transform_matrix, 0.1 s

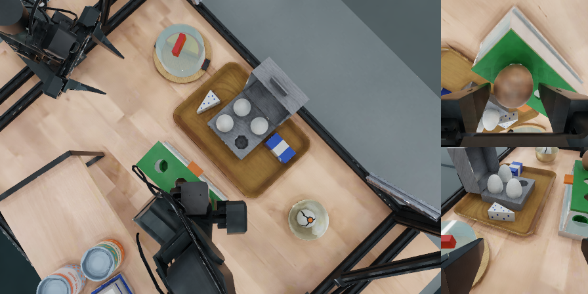R -78 -257 162, -32 82 -47, 93 36 0, 79. L -23 69 113, -19 -21 -96, 75 -67 0, 59. Camera -113 39 732, -4 -5 -100, -73 69 0
right matrix: -0.169 0.932 -0.320 -0.078 0.434 0.362 0.825 -0.257 0.885 0.001 -0.466 0.162; gripper: 0.079
left matrix: 0.639 0.746 -0.185 -0.023 0.717 -0.666 -0.208 0.069 -0.278 0.000 -0.961 0.113; gripper: 0.059

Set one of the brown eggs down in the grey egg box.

right gripper: 0.080
left matrix: 0.636 0.750 -0.184 -0.023 0.720 -0.662 -0.208 0.069 -0.278 0.000 -0.961 0.111; gripper: 0.052
